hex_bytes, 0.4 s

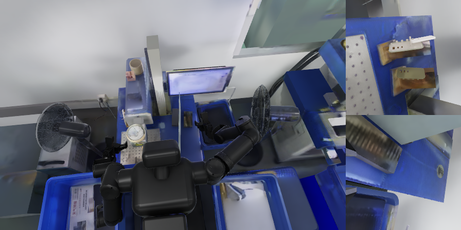R 175 1318 632, -29 65 70, 92 0 38, 43. L -414 1280 468, 16 57 81, 98 -2 -18, 107. Camera 1384, -2 89 46, 100 2 0

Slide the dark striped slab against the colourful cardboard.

76880E9118238207E596B800800800800800800000
